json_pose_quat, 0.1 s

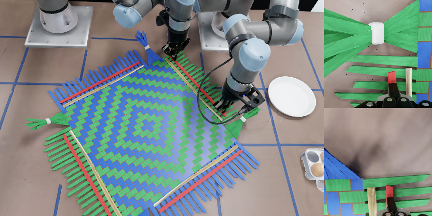R 180 121 21, 0 0 -100, -56 83 0, 0. L 425 291 21, 0 0 -100, 57 -82 0, 1. Camera 870 14 802, -50 6 -87, 1 100 6
{"right": {"position": [0.180, 0.121, 0.021], "rotation": [0.001, -0.296, 0.955, 0.001], "gripper": 0.000}, "left": {"position": [0.425, 0.291, 0.021], "rotation": [0.001, 0.955, 0.297, -0.001], "gripper": 0.001}}

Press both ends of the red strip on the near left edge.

{"right": {"position": [0.181, 0.121, 0.019]}, "left": {"position": [0.425, 0.292, 0.020], "rotation": [0.000, 0.955, 0.297, 0.001], "gripper": 0.000}}
